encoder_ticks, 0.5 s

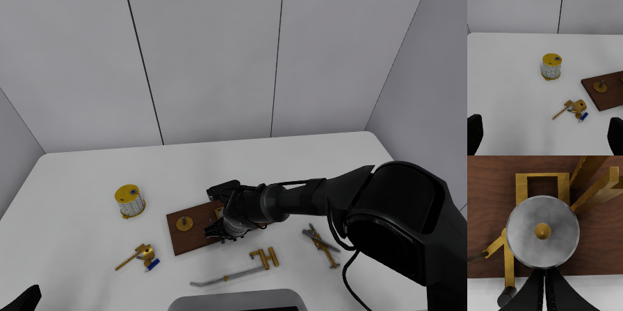R joints 45 119 -68 -24 28 51, 329 -26 34, 36 9 -93, 25 -97 0, 0. L joints 0 0 -30 -4 62 2, 109 293 272, 88 -5 -47, -4 -100 2, 100. Camera -36 -13 635, 73 -4 -69, -7 -100 -1
2561,3405,1279,1771,2368,2630,0,2044,2045,1706,2007,2749,2072,100

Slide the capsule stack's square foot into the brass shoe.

2551,3420,1258,1781,2364,2603,0,2044,2045,1706,2007,2749,2072,100
